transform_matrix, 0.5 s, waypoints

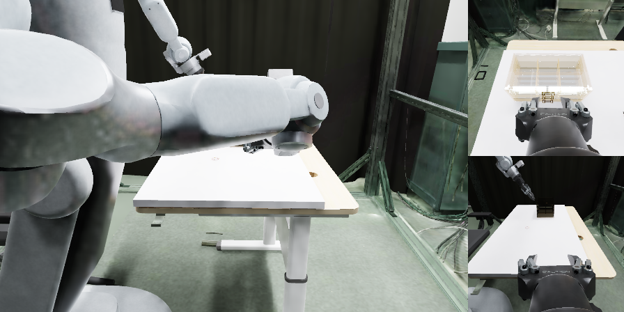R 406 78 168, 0 87 -50, 100 0 0, 72. L 279 713 138, 57 0 -82, 0 -100 0, 51. Camera 329 -678 403, 0 95 -31, 100 1 1
right matrix: 0.000 1.000 0.001 0.406 0.498 -0.001 0.867 0.078 0.867 0.000 -0.498 0.168; gripper: 0.072
left matrix: 0.818 -0.003 0.575 0.279 -0.004 -1.000 0.000 0.713 0.575 -0.003 -0.818 0.138; gripper: 0.051

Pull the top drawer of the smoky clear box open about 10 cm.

right matrix: 0.000 1.000 0.000 0.406 0.498 -0.001 0.867 0.078 0.867 0.000 -0.498 0.168
left matrix: 0.819 -0.002 0.574 0.301 -0.004 -1.000 0.001 0.718 0.574 -0.003 -0.819 0.109; gripper: 0.047
